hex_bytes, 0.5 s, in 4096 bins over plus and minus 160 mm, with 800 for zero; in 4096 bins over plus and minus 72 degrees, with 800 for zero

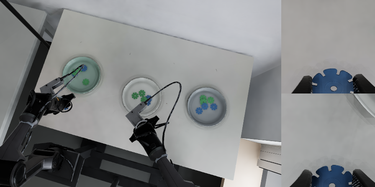R 5 933 -3, -1 100 3, 76 -1 65, 31. L -346 930 96, 0 100 1, 85 -1 52, 32. Camera 986, -1 99 16, 100 1 0

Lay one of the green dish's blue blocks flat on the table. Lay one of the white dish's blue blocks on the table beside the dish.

7E27ED8DD7FE7FF7B2BAA7D47C893580780871DBBC
